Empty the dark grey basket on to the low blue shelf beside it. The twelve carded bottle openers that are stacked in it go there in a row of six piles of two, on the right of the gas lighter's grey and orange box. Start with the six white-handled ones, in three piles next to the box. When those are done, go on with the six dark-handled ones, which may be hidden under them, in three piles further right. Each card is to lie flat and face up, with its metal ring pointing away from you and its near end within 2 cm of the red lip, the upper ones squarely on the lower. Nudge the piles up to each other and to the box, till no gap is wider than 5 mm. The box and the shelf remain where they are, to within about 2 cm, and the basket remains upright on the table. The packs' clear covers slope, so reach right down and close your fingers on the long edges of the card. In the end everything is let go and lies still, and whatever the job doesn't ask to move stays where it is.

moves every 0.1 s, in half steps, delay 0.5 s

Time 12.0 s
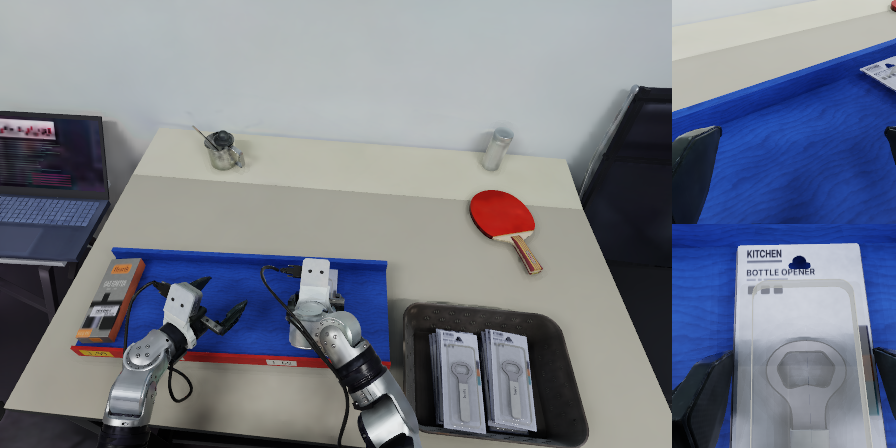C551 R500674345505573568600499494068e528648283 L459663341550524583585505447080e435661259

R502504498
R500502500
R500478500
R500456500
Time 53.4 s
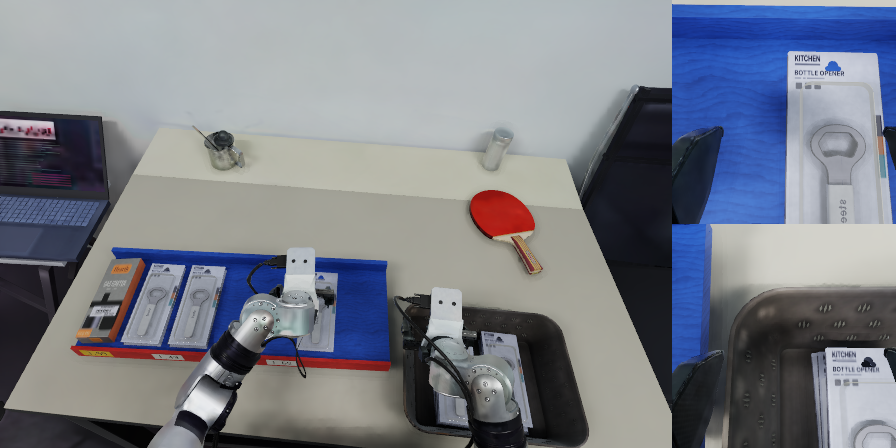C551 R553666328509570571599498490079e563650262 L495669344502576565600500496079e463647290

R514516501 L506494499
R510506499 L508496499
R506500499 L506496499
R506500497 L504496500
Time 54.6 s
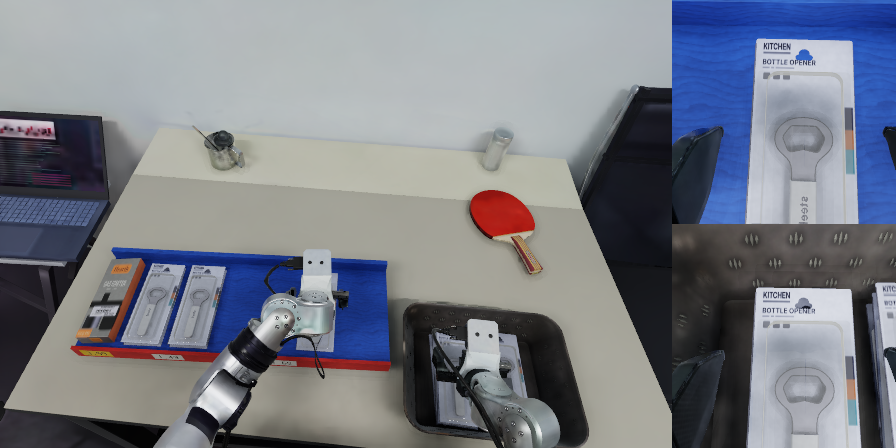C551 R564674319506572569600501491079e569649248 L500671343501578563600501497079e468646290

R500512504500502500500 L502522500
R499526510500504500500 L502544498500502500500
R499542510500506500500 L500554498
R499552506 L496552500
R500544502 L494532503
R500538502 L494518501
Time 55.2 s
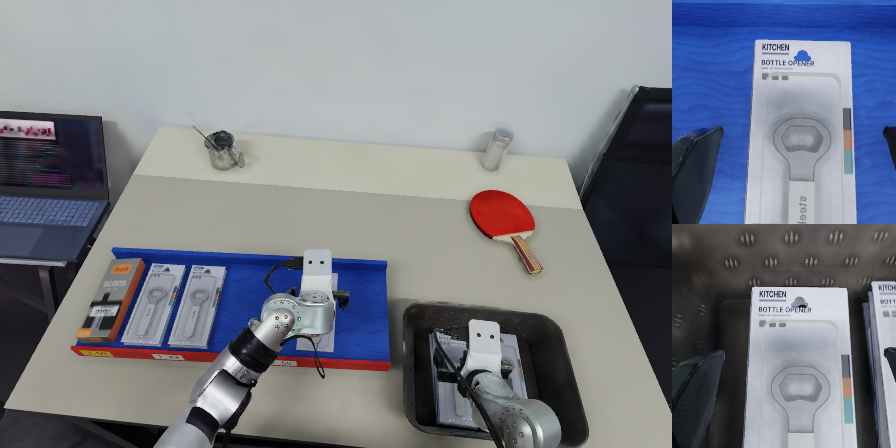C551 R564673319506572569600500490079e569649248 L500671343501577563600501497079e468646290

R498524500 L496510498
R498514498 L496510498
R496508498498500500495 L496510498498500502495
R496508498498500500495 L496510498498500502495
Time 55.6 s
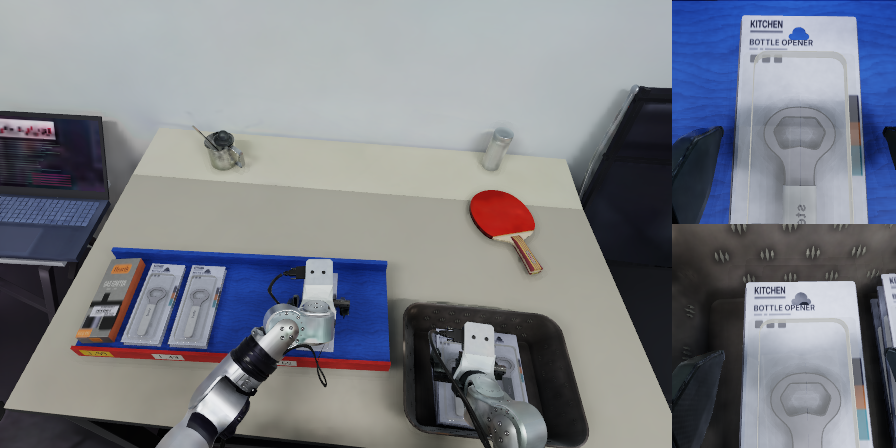C551 R564679320508571570599501488079e567651248 L501678343502577564600501496079e467649289

R496508498498500500491 L496508498498500502491
R496506498498500500491 L496506498498498500491
R498504498498500500491 L494506497498498502491
R500502498498500500491 L494506497498498502491
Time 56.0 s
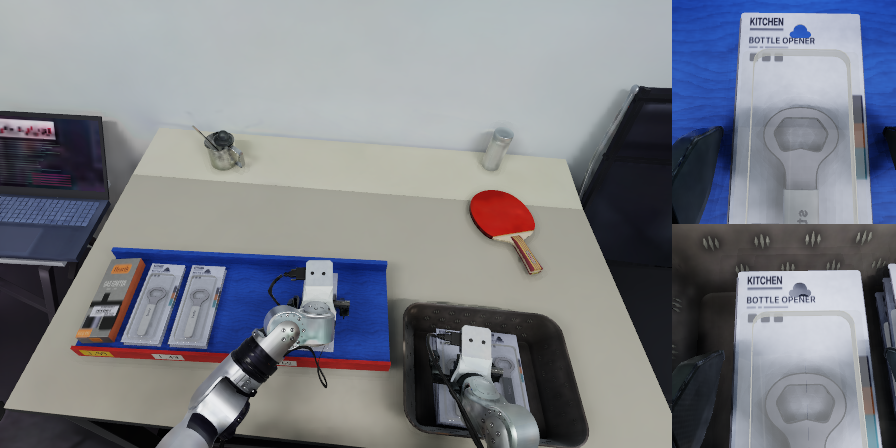C551 R565682321509571570599500487078e567652247 L501678343502577564600501496078e467649288

R500502498498500500491 L494506499498500502491
R500502500500500500495 L494506499498500502495
R500502500500500500495 L496506498500500502495
R500478500500500500495 L494484499500500502495
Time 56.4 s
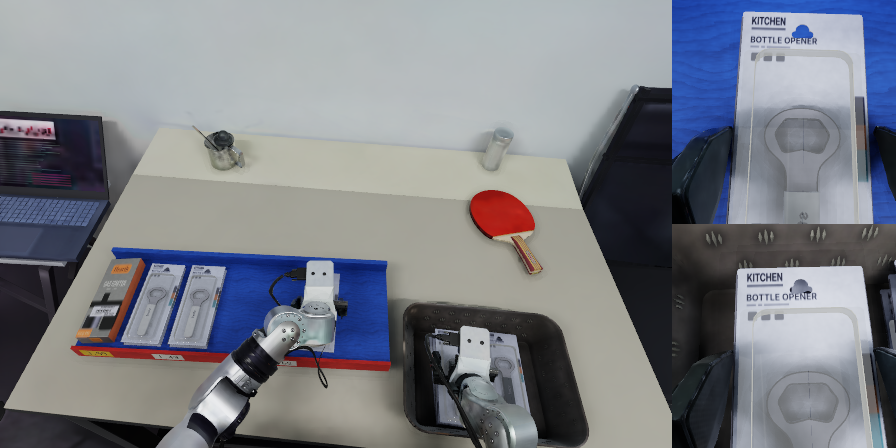C551 R564683321509571569599500488068e566652247 L501679343503577564600500495068e467649288

R500454500500500500506 L496462498500500502506
R498420500 L490446501
R498398500 L495430507503500494500
R484408504 L477440512507502491500
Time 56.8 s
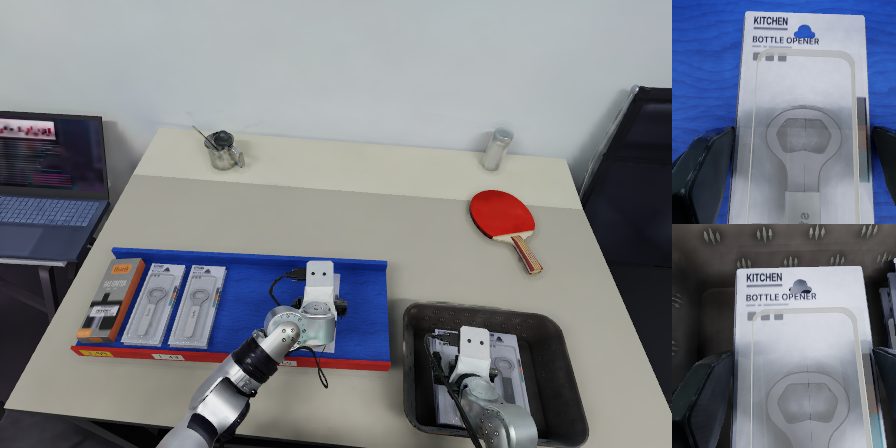C551 R564683321509572569599500488068e567652248 L501679343503577564600500496067e467649288

R475426506502496504500e520458524 L459458514509502491500
R451460517504496504500e508476523 L417470514509502491500
R434482526508496503500 L392474508509504491500
R392496549514494503500 L387472497505504491500
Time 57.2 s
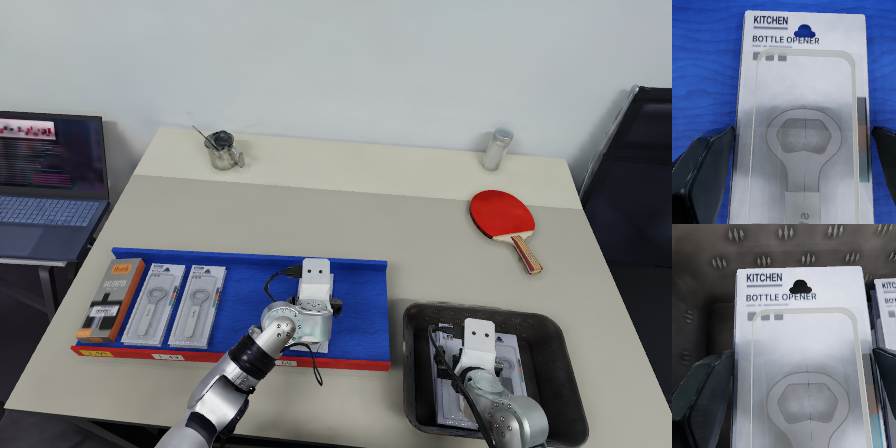C551 R565674321510572569599499486068e568650250 L497675343498578562600505497067e466648289

R371496563516494498500 L402472487503506490500
R354502568512496497500 L438474486501508490500e452498483
R356508566508498495500 L459476490501506490500e469496487
R357522562498498496500 L490478499503504490500
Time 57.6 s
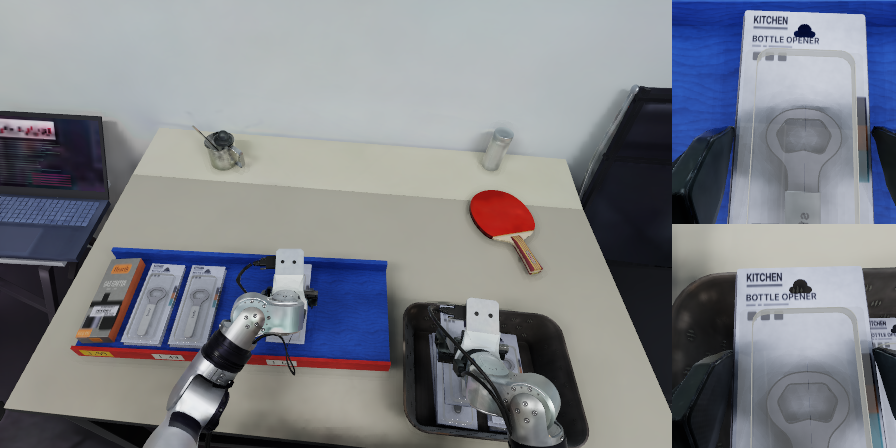C551 R560662323510570571599499488068e569645257 L483672344496577564600505500067e458648289

R359526562489498495500 L498480504505502491500
R375528554485500493500 L509482505505502493500
R390530547483500494500 L511484505505502493500
R423526534487502495500 L511484505505502493500
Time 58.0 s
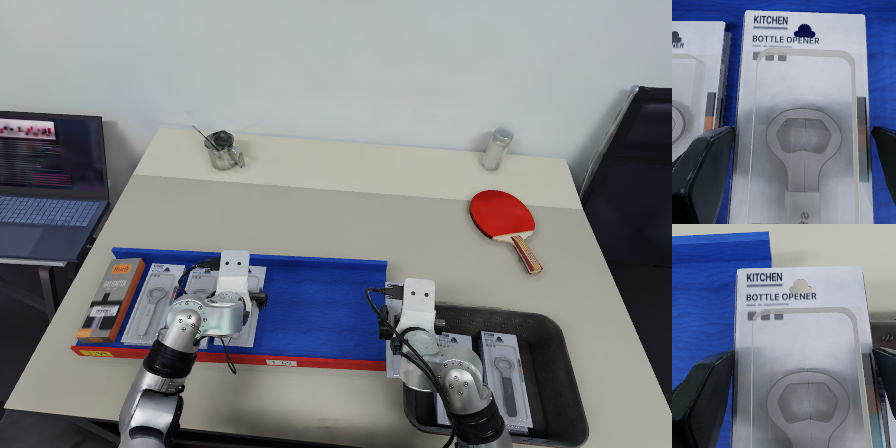C551 R531662336503564577600503494068e555649271 L464671341498579562600504498067e444649284

R446518525492502497500 L511484505505502493500
R477508514 L507486505504502496500
R489498509 L505488506
R492492505 L502492504
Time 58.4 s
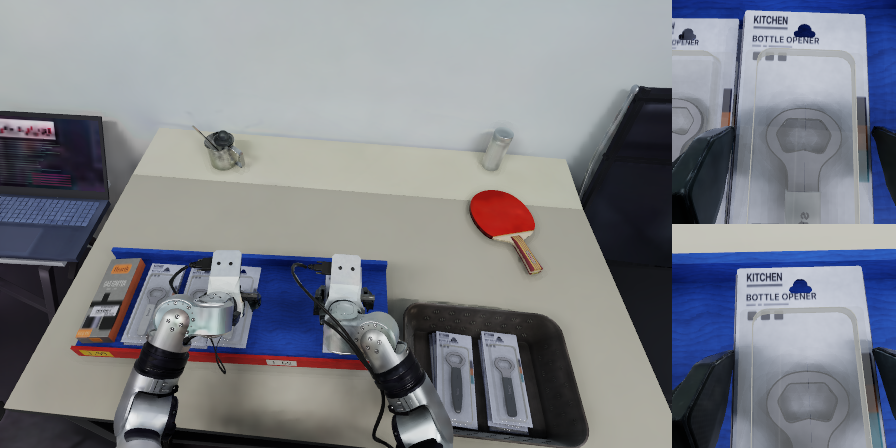C551 R509665345502568573600501496068e539647282 L462670341498579562600504498067e443648284

R492488503
R490486503
R488486503
R490488503
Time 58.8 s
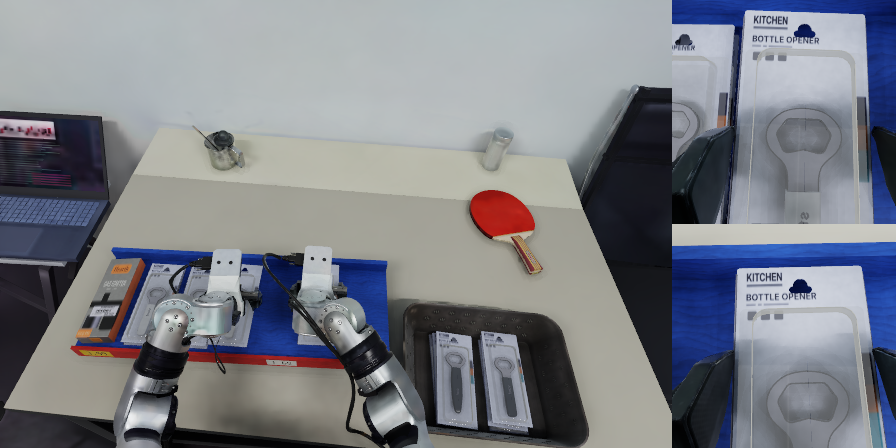C551 R501669348504573569600499495068e530643286 L463669341500578563600502497067e443648284

R494494503
R496496500
hold
hold
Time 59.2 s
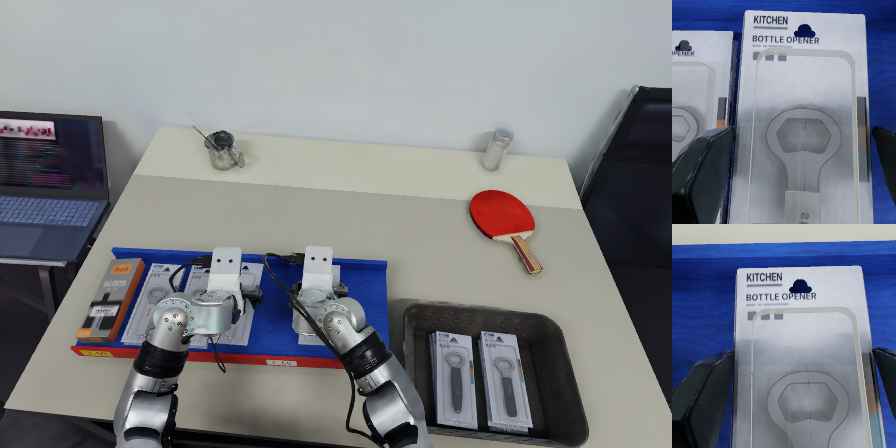C551 R501669348505573569600499494068e529643286 L463668342500577563600502497067e443648284

hold
hold
R502518502 L500524502500498500500
R502536504500504500500 L502546504500496500500
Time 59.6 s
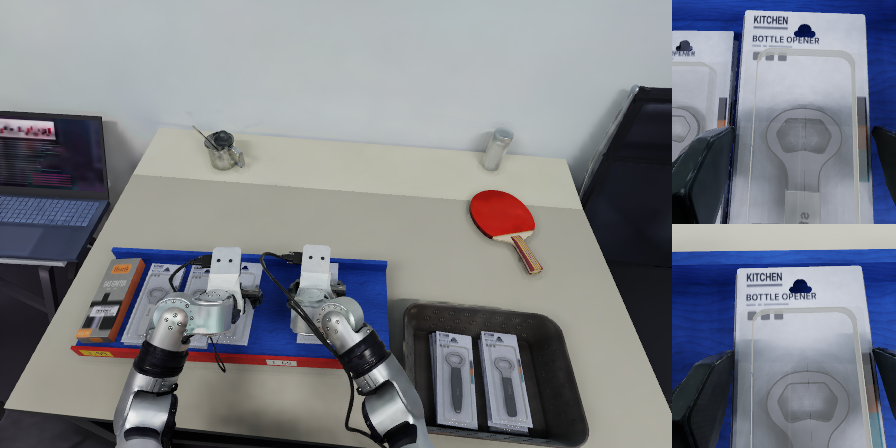C551 R500668349504572570600499495068e529642286 L463668342500577563600502497067e443648284

R504546504 L498556504500494502500
R506546501 L498550504
R506530499 L498532502
R504518498 L498516500
R504510498498502500514 L500508498500500502514
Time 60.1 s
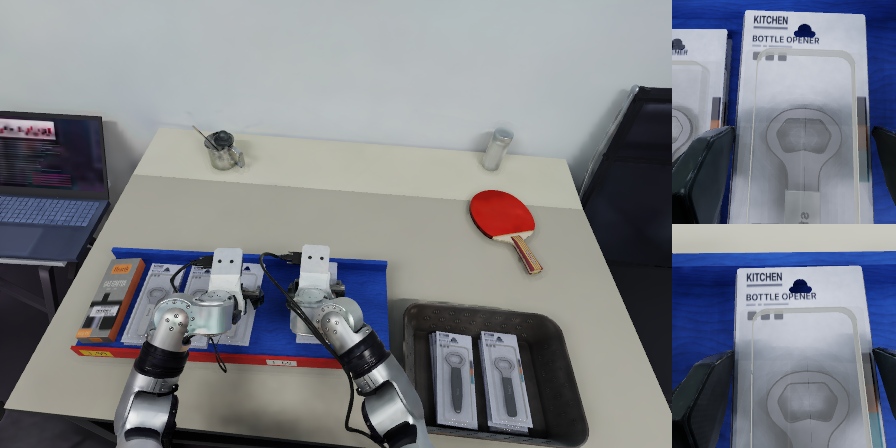C551 R500669349504571570600499495068e529643286 L464670342501578563600501497067e443649284

R504508498498502500506 L500508498500500500506
R504508498 L500508496
R504508498 L500506496
R502506500
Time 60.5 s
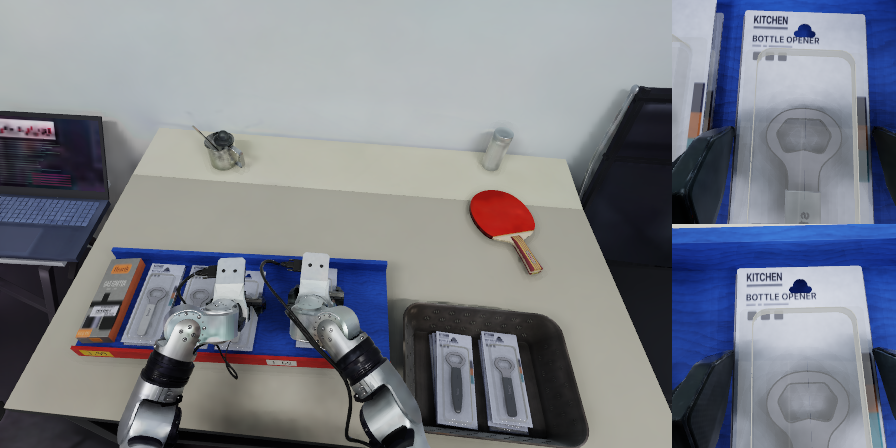C551 R500674349505571570600499494068e529644285 L463677343500577563600501499067e443652282

hold
hold
R500478500 L500478500
R500458500 L500456500
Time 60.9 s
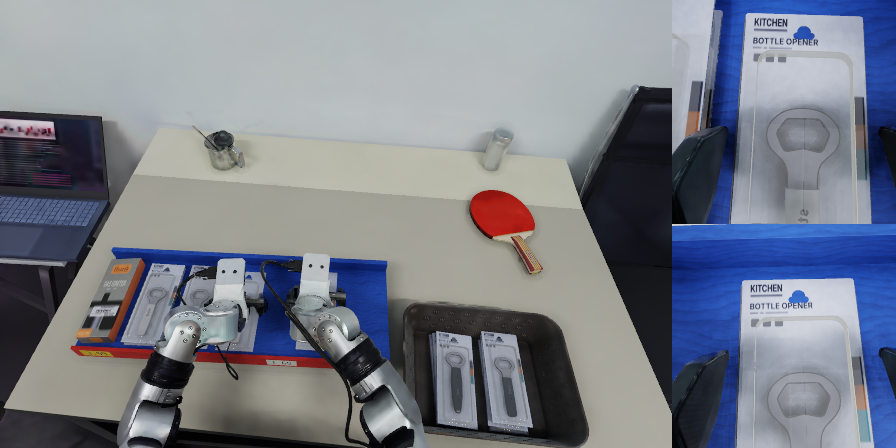C551 R500675349505571570600499493074e529645285 L463678342500577563600500499074e443652281

R502438500 L510436501
R506430499 L516430500
R527446493 L540452502502500498500
R543460490 L560472502
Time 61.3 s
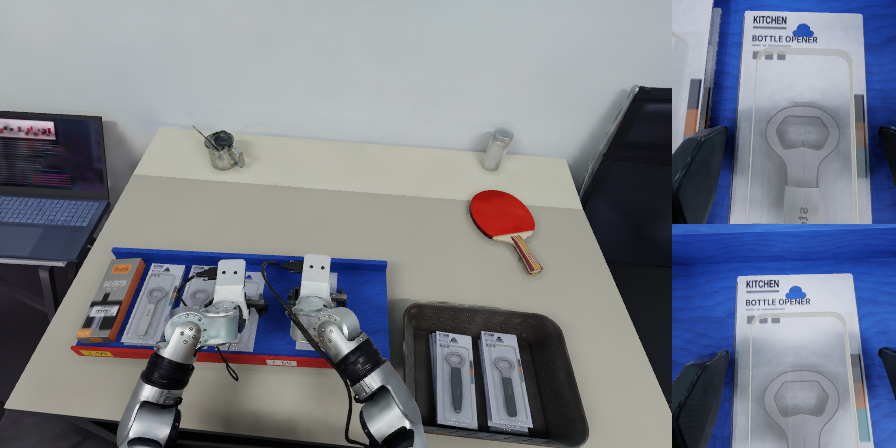C551 R500676349506572570600499493074e529644285 L463678342500577563600501499074e443652282

R571478483500502502500 L599496505504502500506
R588488479 L625504508504502500506
R616492473500502502504 L629520504500500502500
R630488469 L614528499496498504500
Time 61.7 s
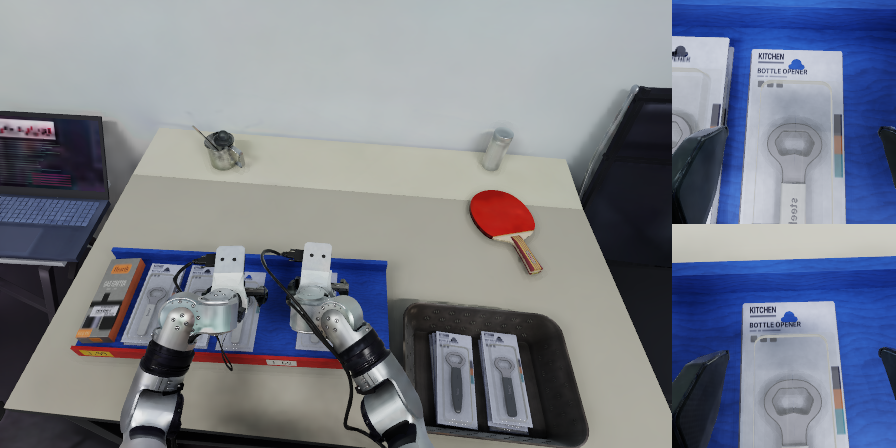C551 R502666349506571570600498493074e530642286 L465667343499576565600502500074e446649285

R637490463502500504500 L582528496494498505500
R635490459502500504500e583506444 L556522499496498504500
R630492451e576502436 L526510501
R634492447502500504500 L514502501
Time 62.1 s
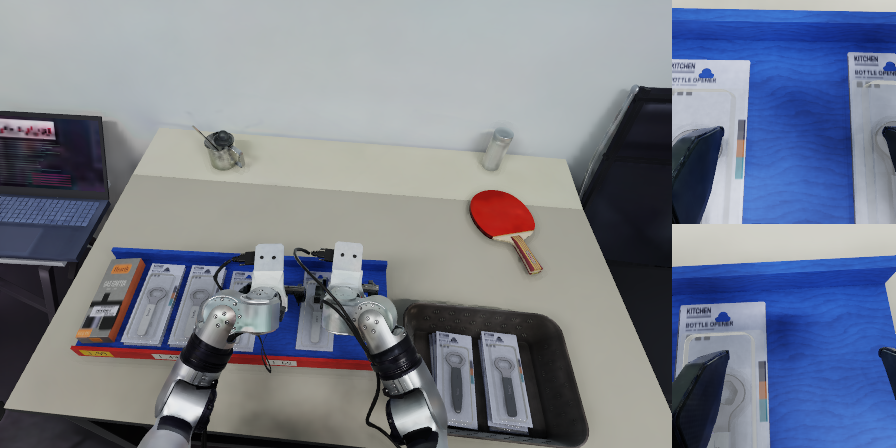C551 R520664346509572569599498489075e542644283 L487666343502575566600500497079e458648289

R637496439504502504500 L506496501
R634498435504504504500 L506496499
R627496438504504502500 L506496499
R617492444506504501500e550454411 L506496499
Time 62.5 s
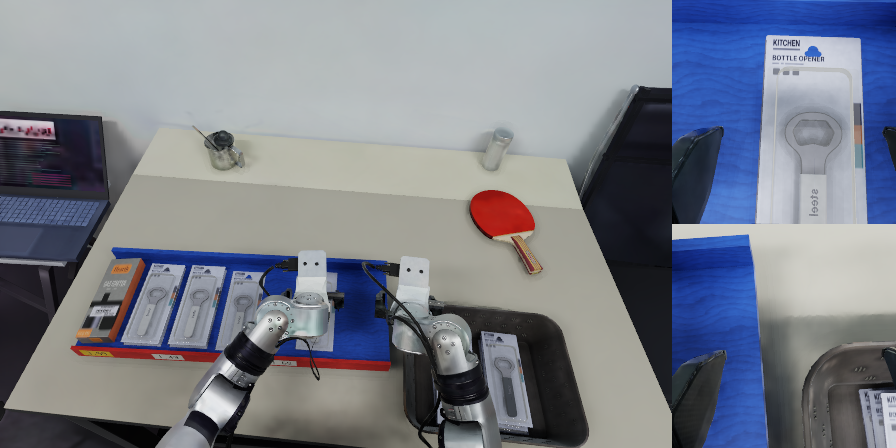C551 R543664339511573568599497487077e556645274 L498671343501577563600501498079e467648289

R596496455506504499500e535458426 L506496499
R579498466506504501500 L504496500
R556518481506504501500
R551536485506504499500
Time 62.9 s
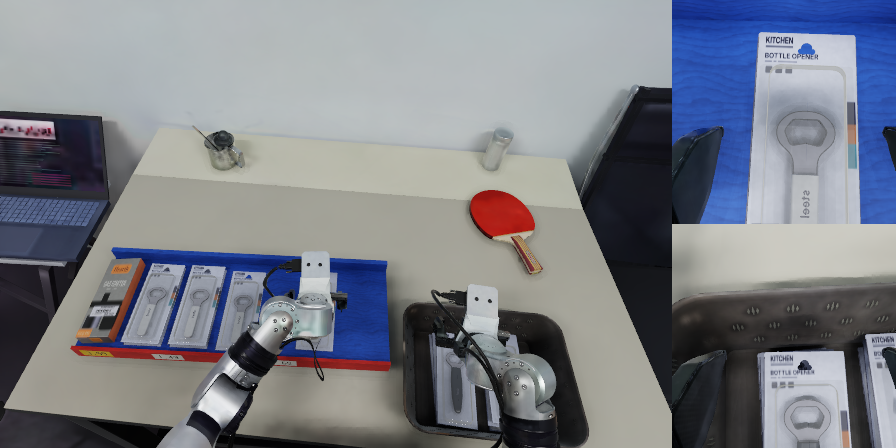C551 R567666328511574567599500485077e568644260 L499671343500578563600501498079e468647289

R531540493506504497500
R520540496
R512522499
R514508497
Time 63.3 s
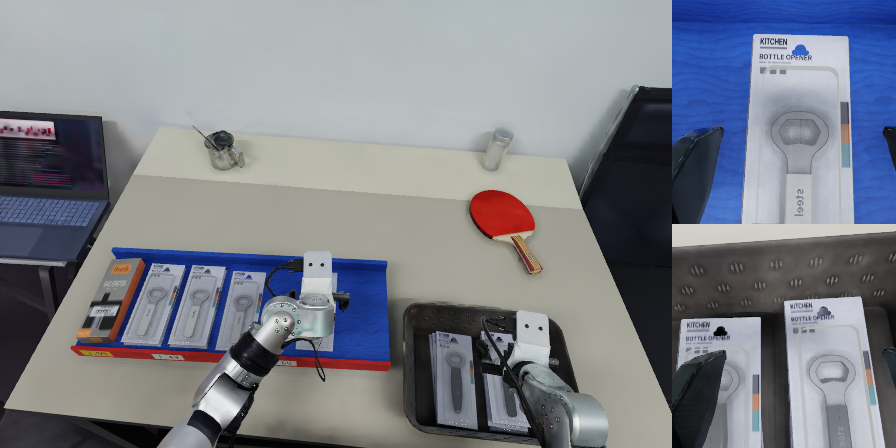C551 R582669319511574567599501484077e574638247 L500671343501577564600501497079e468647289

R514500495
R511500493
R511498493
R512498495
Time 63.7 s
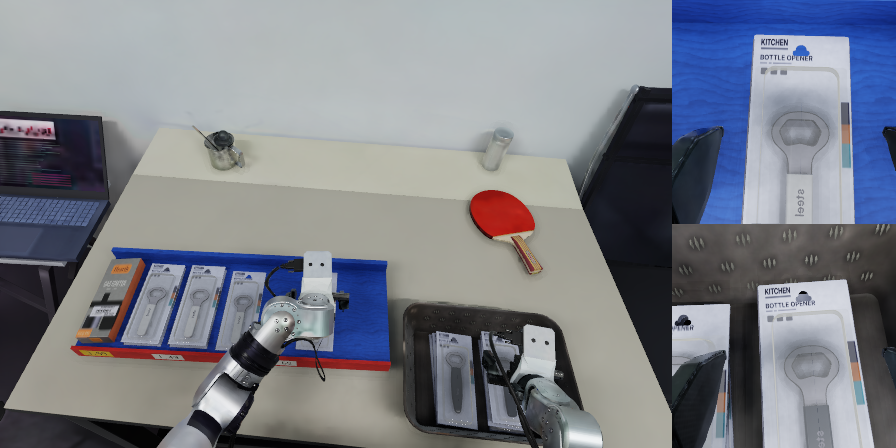C551 R586676318511572569599501483077e574640244 L500670343501577564600501497079e468647289

R510496497
R508496497
R506496499
R502496500
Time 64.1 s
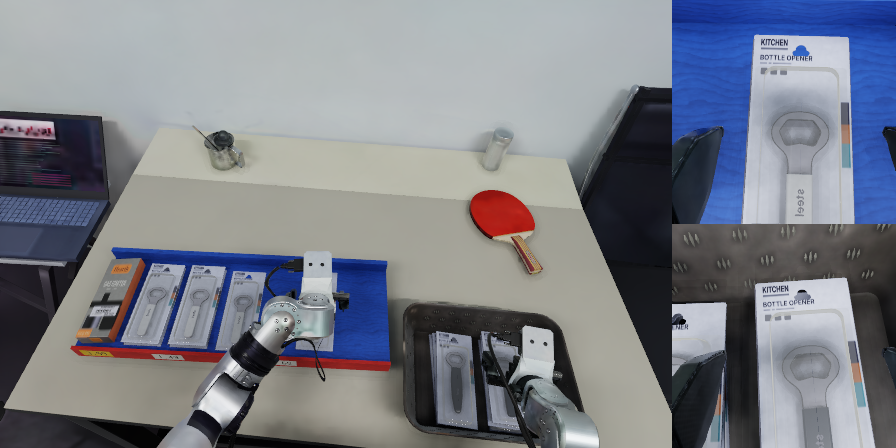C551 R586677318512572569599500483077e574641244 L500670343501577564600501497079e468647289

hold
hold
hold
hold
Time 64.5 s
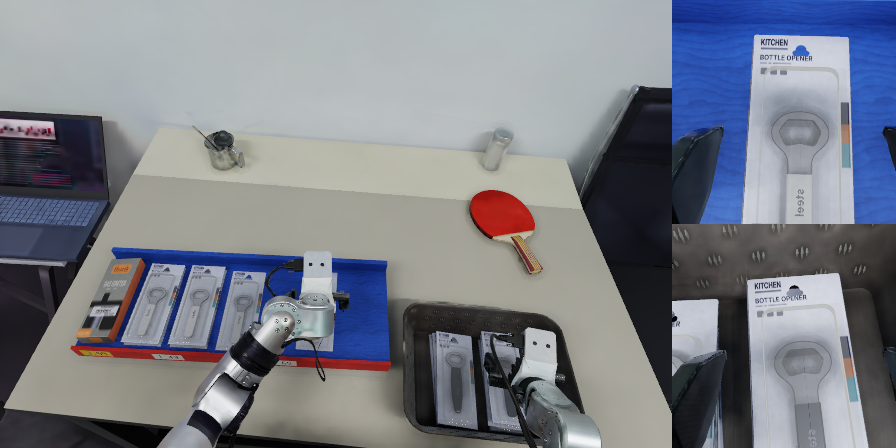C551 R587677317513572568598500482077e574641244 L500670343501577564600501497079e468647289

L500522504
L501544506500504500500
L499554506
L494550503
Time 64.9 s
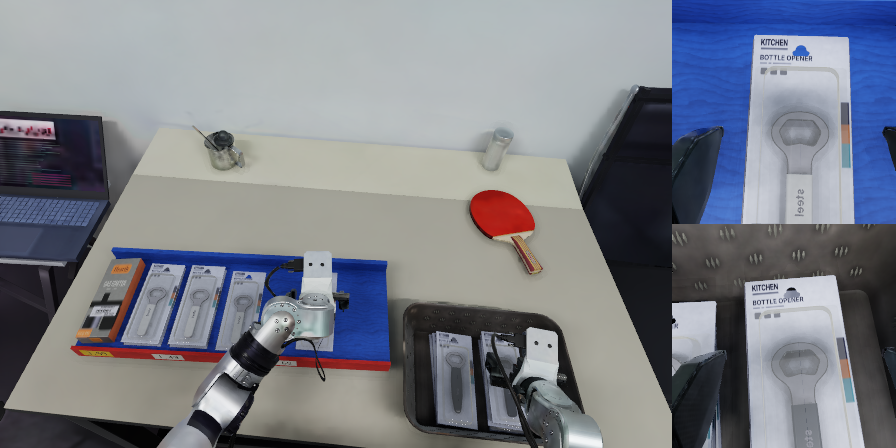C551 R588676317513572569598500482077e574640244 L500670343501577564600501497079e468647289

L496530502
L496516500
L494508501
L496508498
L496508498498498500495
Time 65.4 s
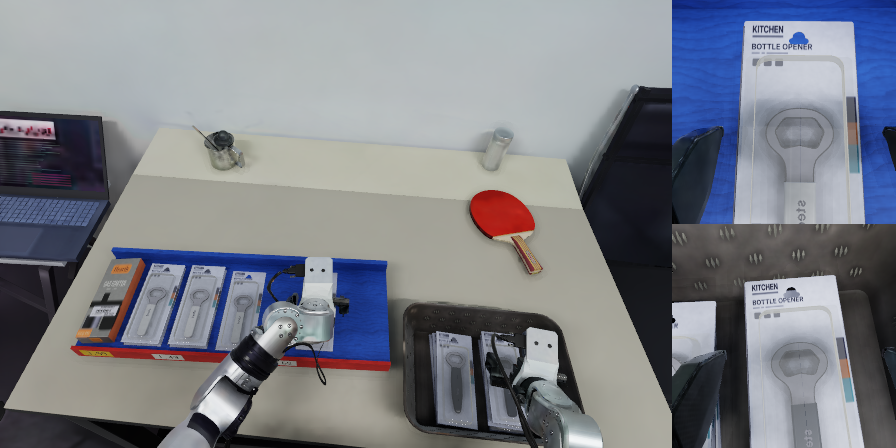C551 R588676317513572569598500482077e574640244 L500676343502577564600501495079e468649288

L494508499498498500495
L496508498498500500491
L496506498498500502491
L494506499498500502491
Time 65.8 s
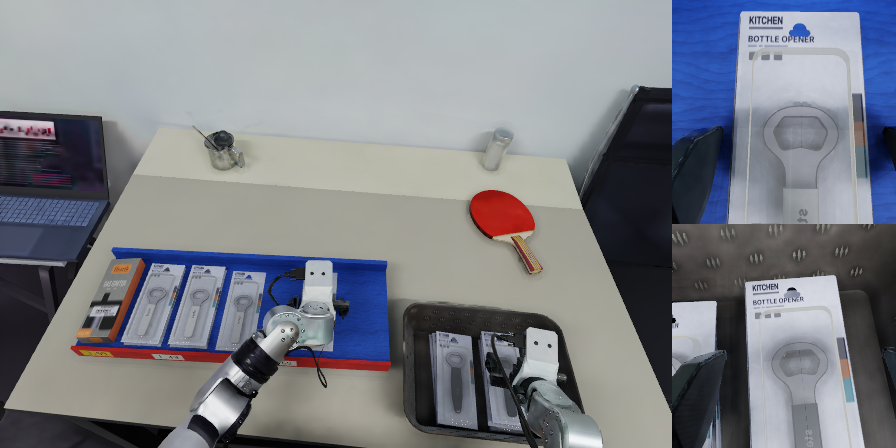C551 R588676317513572569598500482077e574640244 L500678344502577564600501496079e467650288

L494506499498498502491
L496506498498500502491
L496504498498500502495
L496504498498500502495
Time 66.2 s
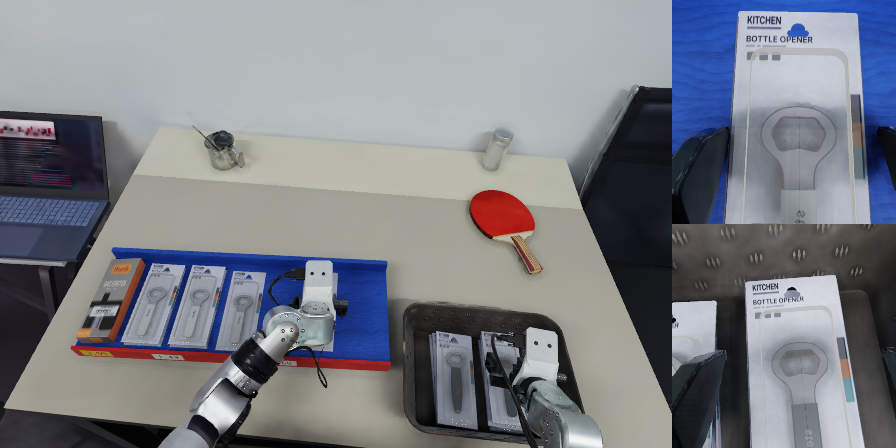C551 R588676317513572569598500482077e574640244 L501679344503577564600500495069e467650288

L496484498498498502495
L496462498498498502506
L490446501
L495432507503502494500
